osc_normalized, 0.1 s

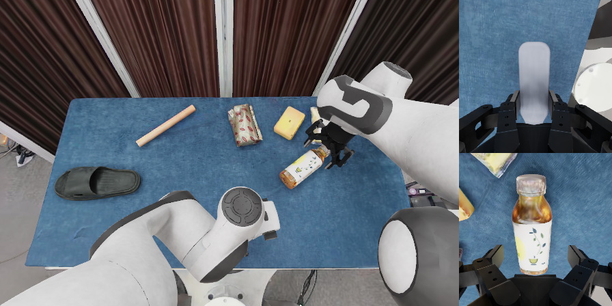R 540 -253 98, -25 28 -93, -76 -65 0, 82. L 292 -17 99, -2 1 -100, -97 -26 2, 35. Camera 199 -8 883, 39 3 -92, 6 -100 -1

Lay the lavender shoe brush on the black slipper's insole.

[0.000, 0.000, 0.000, 0.000, 0.000, 0.000, -0.93, 0.029, 0.082, 0.019, 0.005, 0.004, -0.005, 1.00]
